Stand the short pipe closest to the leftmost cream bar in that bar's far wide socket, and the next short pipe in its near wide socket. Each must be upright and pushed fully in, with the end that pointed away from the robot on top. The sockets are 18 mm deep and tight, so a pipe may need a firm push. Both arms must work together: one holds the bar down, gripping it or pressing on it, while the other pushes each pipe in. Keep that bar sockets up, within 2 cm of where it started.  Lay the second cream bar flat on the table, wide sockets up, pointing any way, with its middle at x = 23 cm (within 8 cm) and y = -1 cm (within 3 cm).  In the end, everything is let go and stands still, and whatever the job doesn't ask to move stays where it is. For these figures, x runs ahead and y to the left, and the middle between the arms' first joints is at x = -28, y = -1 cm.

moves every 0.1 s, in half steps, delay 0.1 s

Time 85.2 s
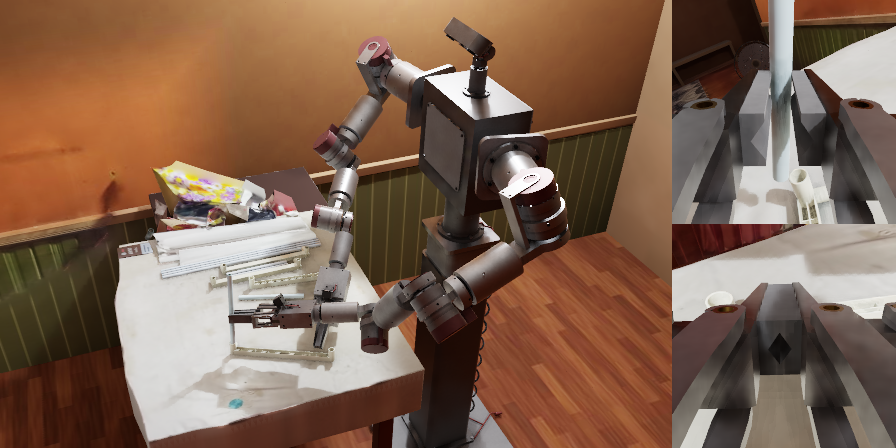C534 R486820582478547414403500525000e507765722 L433800589402514511515530594011e543741542

R500504487 L496490494
R499504496e517502495 L494492492
Re515506499 L494492492
L496492492
L496492494
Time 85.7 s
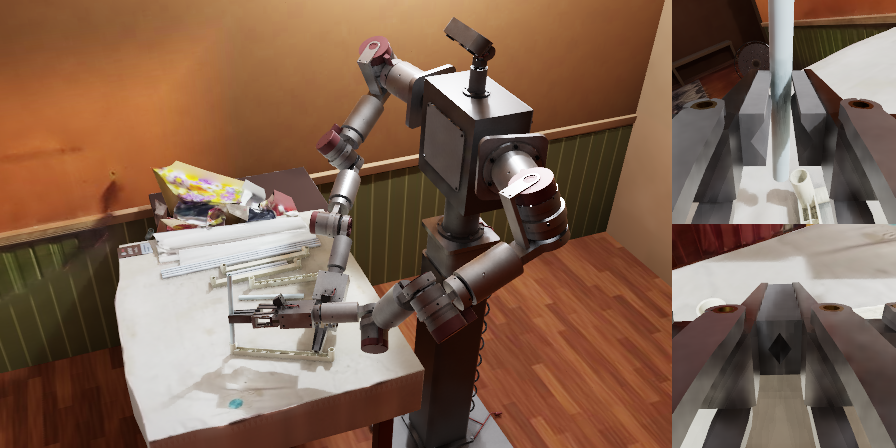C534 R486820580478546414403500525000e509763719 L433800589402514511515530594011e543741542

L494492494
L496492492
L496490492
L496492492
L494492492
L494492494
L496490494
L496492492
L496492492
L496492492
L494492492
L494492494
L496490494
L496490492
L494492492
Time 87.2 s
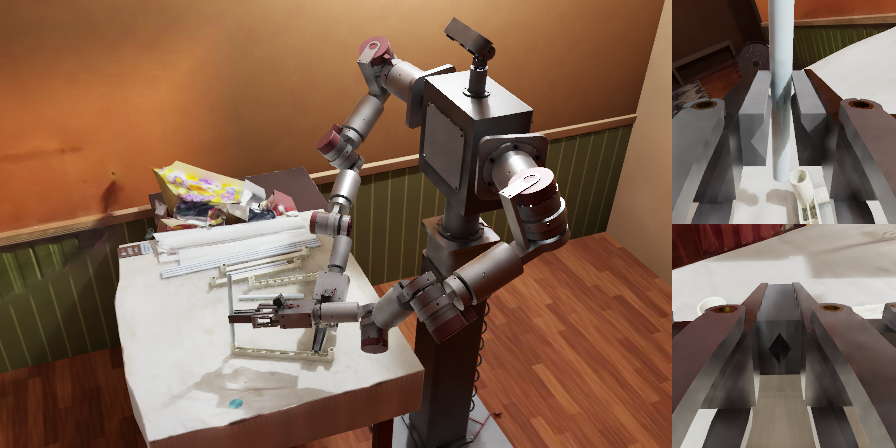C534 R486821580478546414403500525000e509763719 L433800589402514511515530594011e543741542

L496492494
L496492492
L494492492
L494492492
L496492492
L496492492
R503500499 L496490494
R503504499 L496492494
R500506500 L494492492
R500504500 L496492492
R500502500 L496490492
R500502500 L494492494
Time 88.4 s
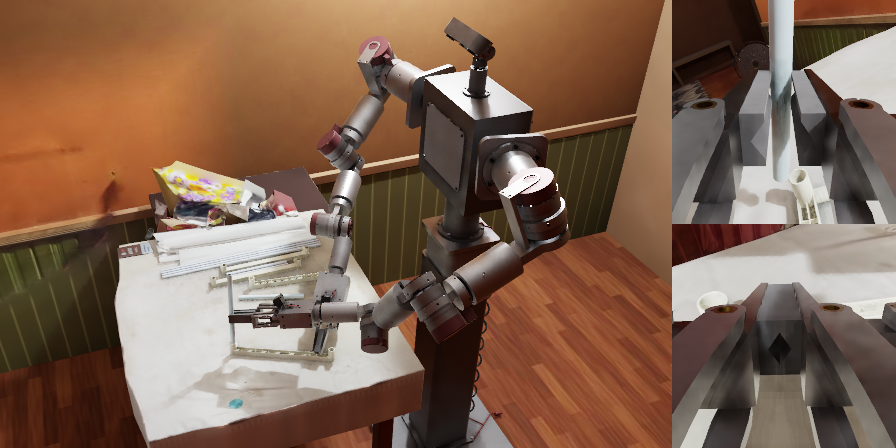C534 R486822580478546414403501525000e510763718 L433800589402514511515530594011e543741542

L494492494
R500502500 L496492492
R500504500 L496492492
R500504500 L496492492
L496490494
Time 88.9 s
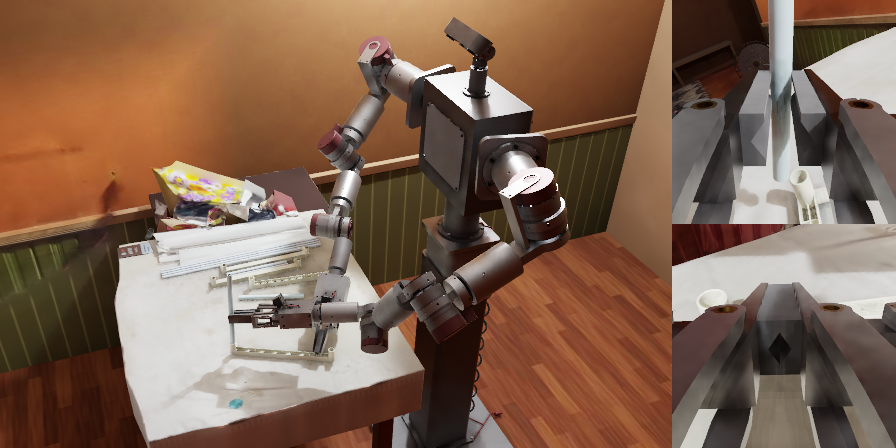C534 R486822580478546414403501525000e510763718 L433800589402514511515530594011e543741542

L494492492
R500502500 L494492492
L496490492
L496490492
L494492494
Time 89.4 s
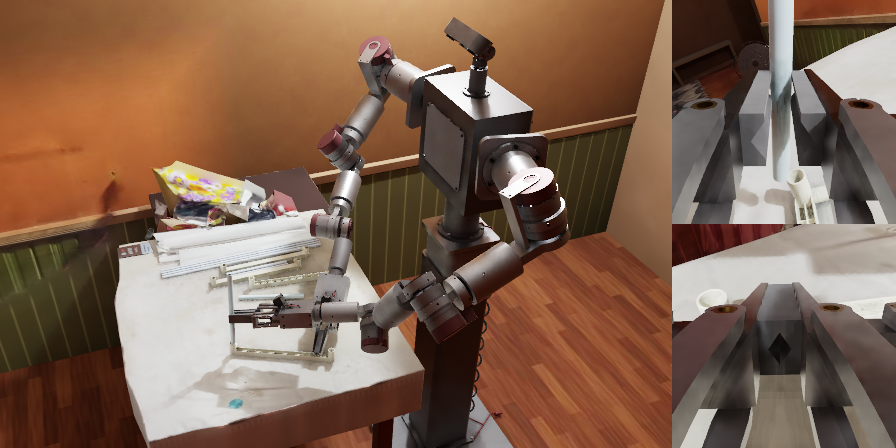C534 R486822579478546414403501525000e510763718 L433800589402514511515530594011e543741542

L494492494
R500502500 L496492492
L496492492
L496492492
L496492492
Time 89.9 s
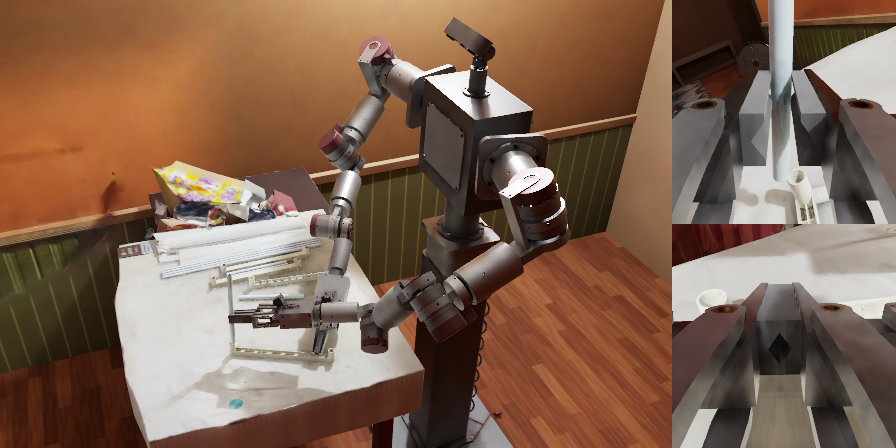C534 R486822579478546414403500525000e510763718 L433800589402514511515530594011e543741542

L494492494
L494490494
L496490492
L496492492
R500502500 L496492494
L496492494
L494492492
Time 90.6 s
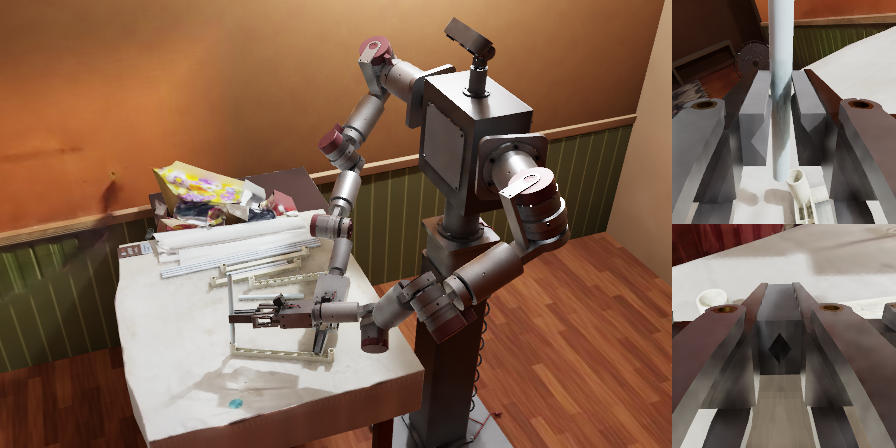C534 R486822579478546414403501525000e510763718 L433800589402514511515530594011e543741542

L494492492
L496492492
L496492492
R500502500 L494492492
L496492494
L496490494
L496492492
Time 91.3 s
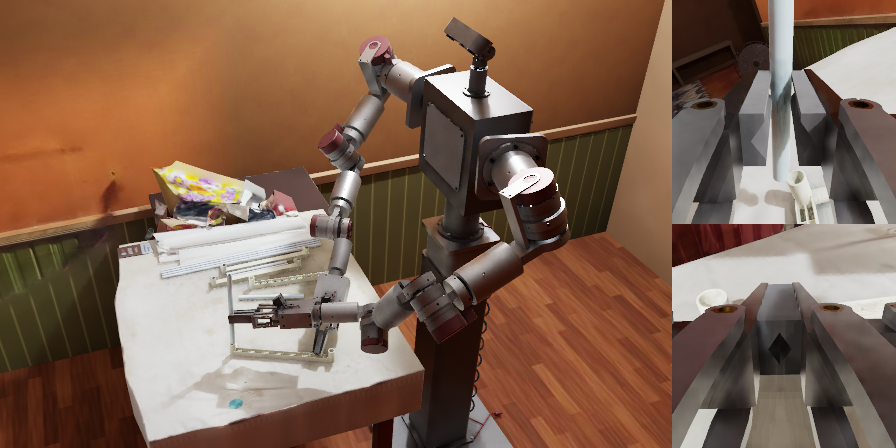C534 R486822579478546414403501525000e510763717 L433800589402514511515530594011e543741542

L496492492
L494492494
L496492494
R501502503 L495494496499500504490
L497494497
R502504501 L497496497501500504490
L497494497
L497496497
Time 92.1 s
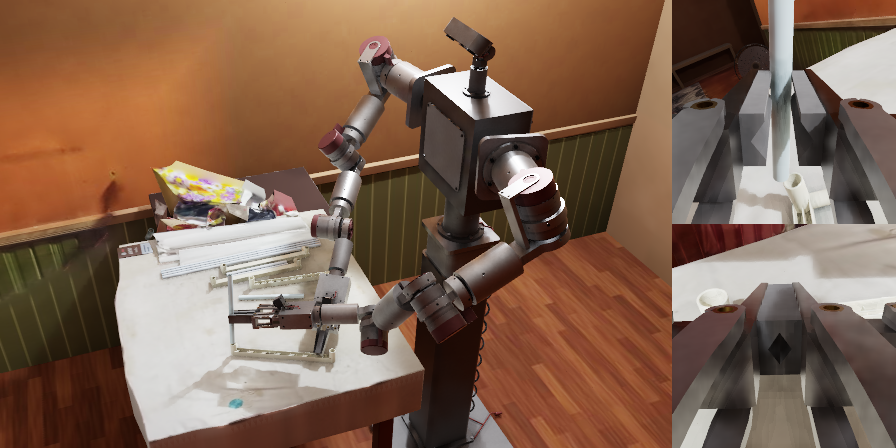C534 R487822579478545414403501525000e510763717 L433801590401512512515530594011e544742543

L496494494
L496496494
L496498494
L496498494
L496496494
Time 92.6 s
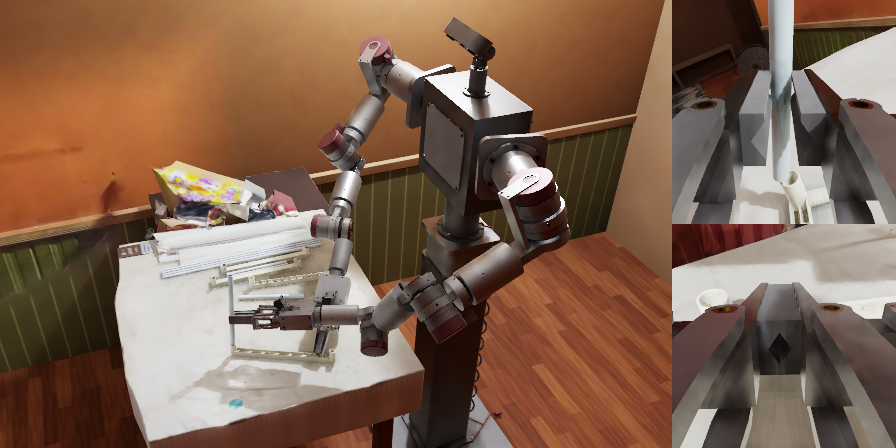C534 R487822579478545414403501525000e510763717 L433802590401512512515530594011e544743543

L496496494
L496496494
L496496492
L496498494
L496498494
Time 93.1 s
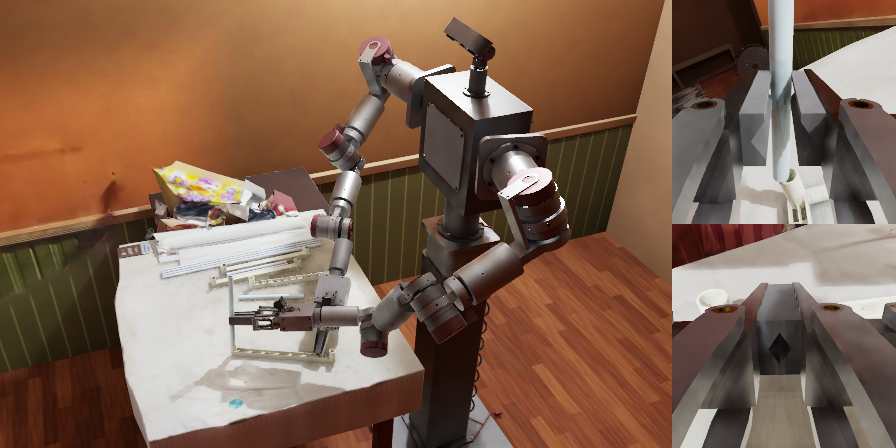C534 R487822579478545414403501525000e510763717 L433802590401512512515530594011e544744544

L500500500
R499504502 L500500500
L499496497
L498492493
L496492492
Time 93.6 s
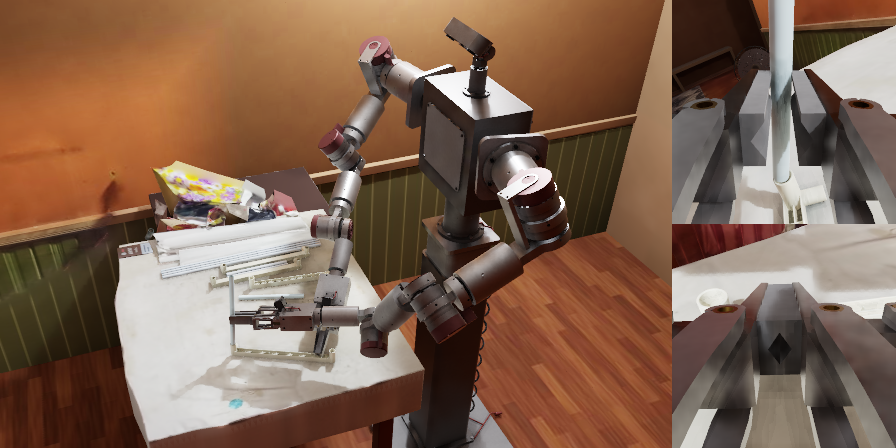C534 R487822579478545413403501525000e510763717 L433803591401511512515531594011e544744545

L494492494
L494492494
L494492492
L496492492
L496494492504500499490
L494494487509500499490
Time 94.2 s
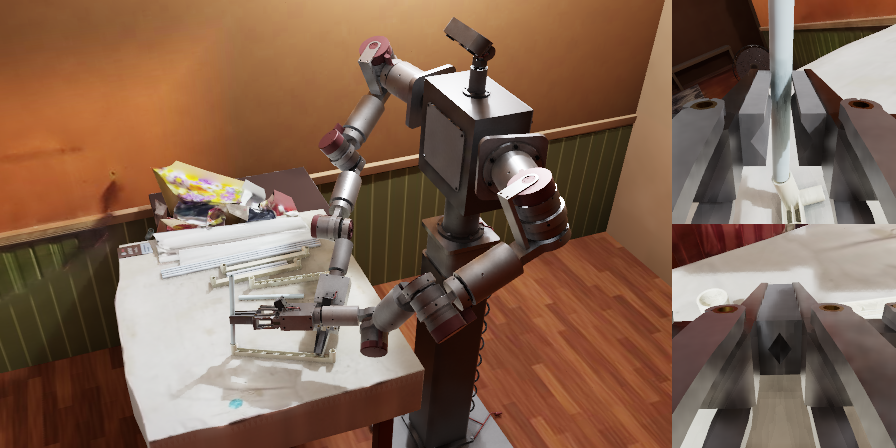C534 R487822579478545413403501525000e510763717 L433803591402512512516530594011e544744545

L493494483515500499490
L494494481520500498490
L495496477520498498490
L496496475522498499490
L496496475522498499490
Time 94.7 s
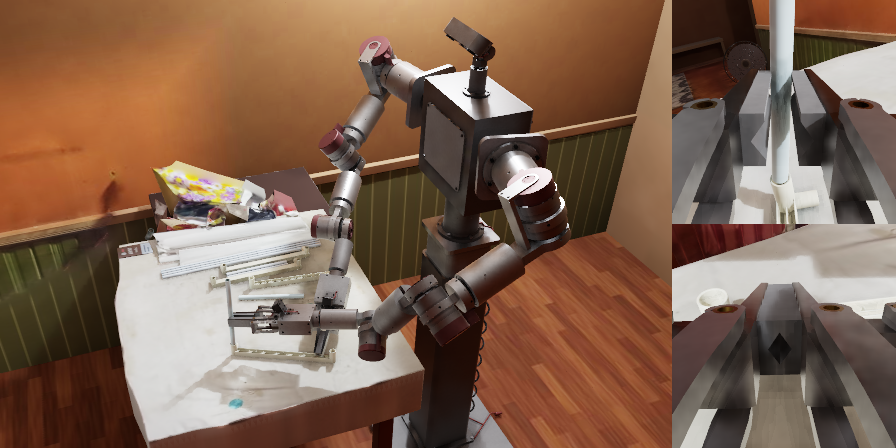C534 R487822579478545413403501525000e510763717 L432802589402512515516514598011e545744541

L496498475522500497490e522514474
R502504501 L497502480515500499490e523518476
R502504501 L500508481509498499490
L501510490
L501512490
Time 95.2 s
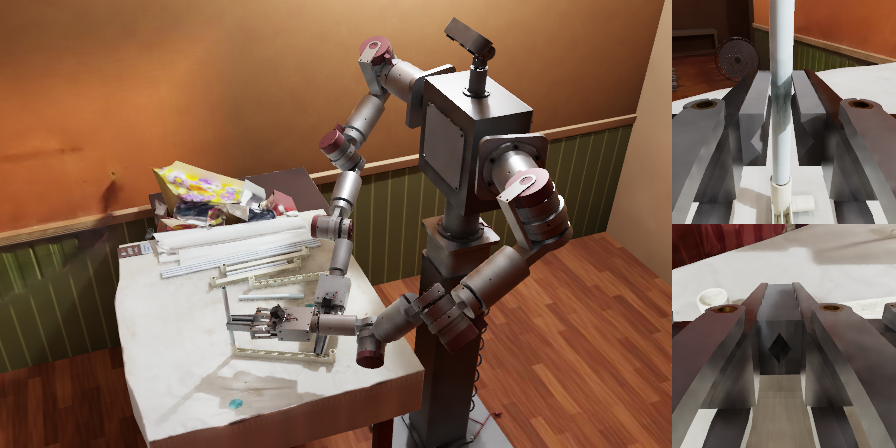C534 R487822579478545413403501525000e510763717 L432802586402511517517499599011e548746538

L501514492e518522498
L500514494e520526497
L503518492
L503520492
L500500500500500500490
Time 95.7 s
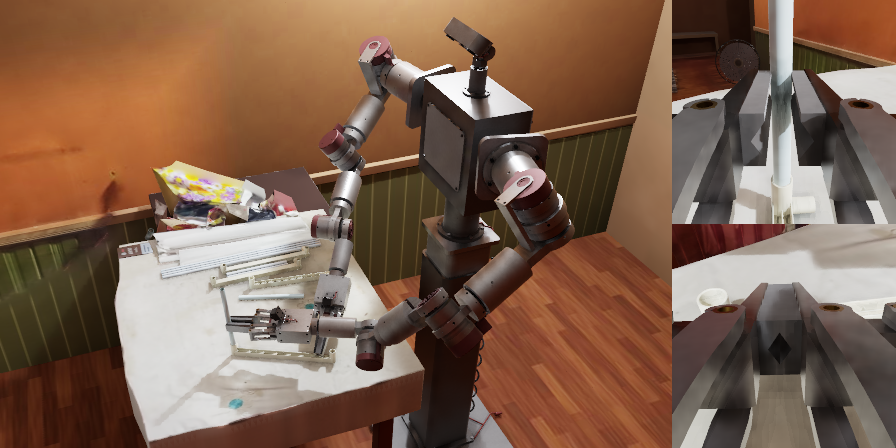C534 R487822579478545413403501525000e510763717 L431803586402509516516498599011e551750538

L500500500
L499506496
L500504494
L501504492
L500504494
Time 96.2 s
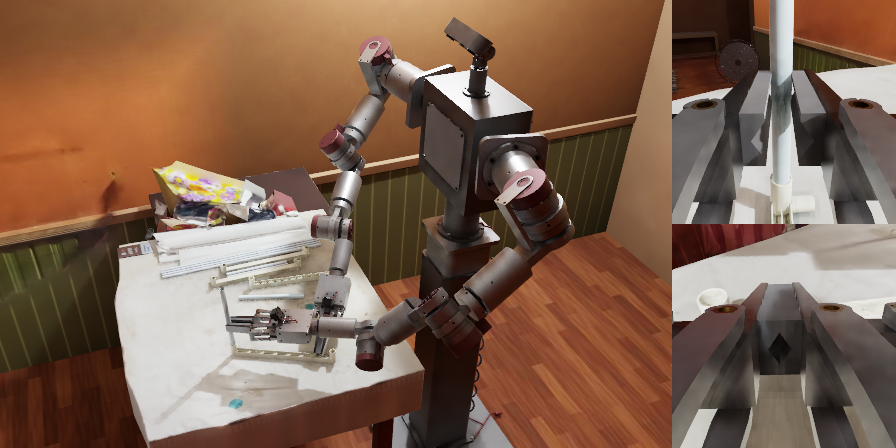C534 R487822579478545413403501525000e510763717 L431803586402509517516499599011e551750539

L500504494501500503490
L502506494
L500500500
L500500500
L501502496
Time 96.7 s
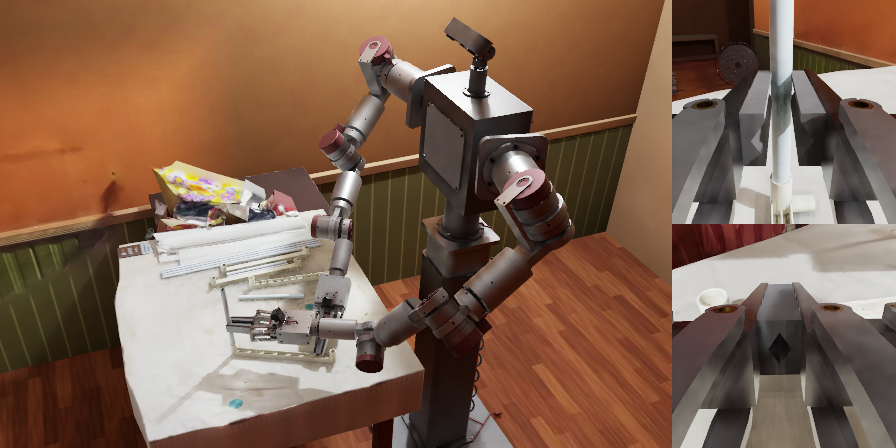C534 R487822579478545413403501525000e510763717 L431803586402508517517499599011e551751539

L499502496
L499502496
L499502496501500503490
L500500494
L500500494501500504490
L498500493502500505490e517522506
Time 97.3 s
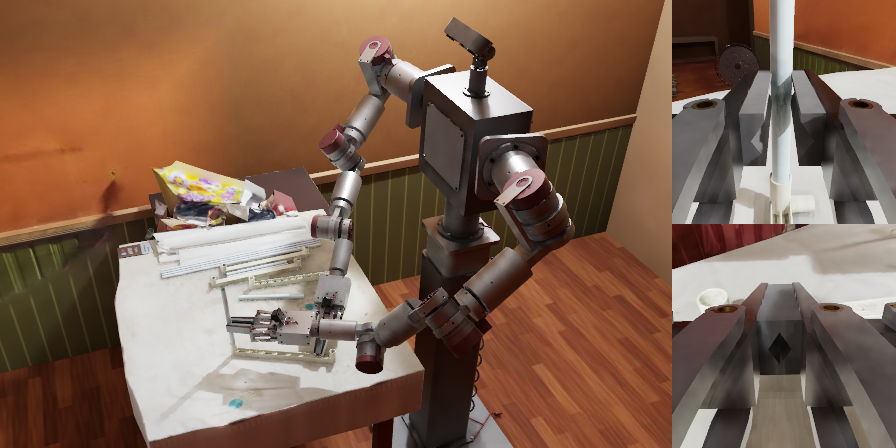C534 R487822579478545413403501525000e510763717 L432803586402507517517498599011e551751540

L499502496e516518502
L501504492
L500500494
L500500494
L500500494
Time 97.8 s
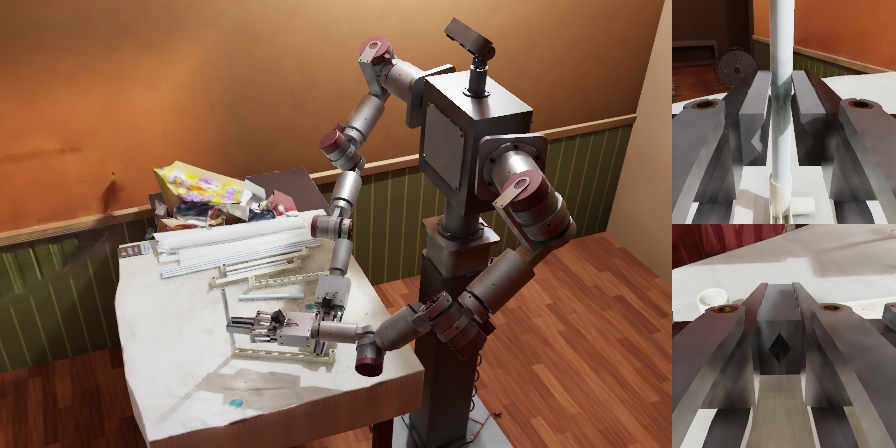C534 R487822579478545413403501525000e510763717 L431803586402505517517497599011e553754540

L498500493
L498500493
L499500496
L499502496497498501490
L500502494497496501490
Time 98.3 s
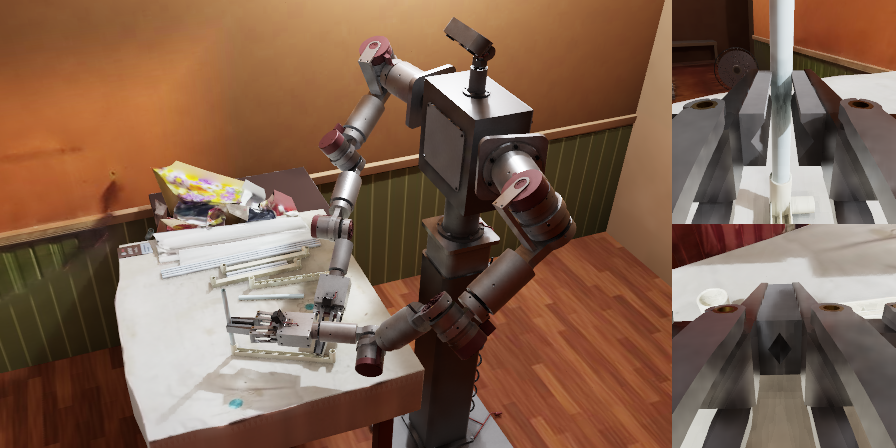C534 R487822579478545413403501525000e510763717 L432804586402505517517498599011e553755541

L500504494
L499506496500494500490
L499506496498494499490e514518509
L499508496500494500490e514518507
R499504502 L502512494
